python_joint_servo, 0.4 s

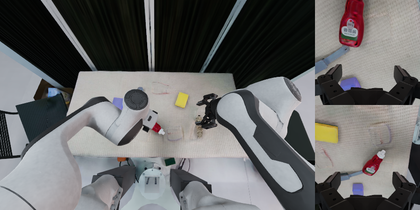R joints 8 -30 -12 -152 24 123 35, 383 -193 282, 6 43 -90, -99 11 -1, 85. L joints -10 -20 -18 -156 4 136 38, 354 101 188, 6 14 -99, -92 38 0, 85. Camera 189 -12 856, 36 1 -93, 7 -100 1
right.servo_j([0.143, -0.515, -0.213, -2.655, 0.415, 2.144, 0.615])
right.gripper.move(0.085)
left.servo_j([-0.171, -0.341, -0.310, -2.720, 0.077, 2.382, 0.661])
left.gripper.move(0.085)

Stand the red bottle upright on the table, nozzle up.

right.servo_j([0.215, -0.426, -0.287, -2.657, 0.610, 2.212, 0.497])
left.servo_j([-0.157, -0.143, -0.414, -2.668, 0.243, 2.506, 0.518])
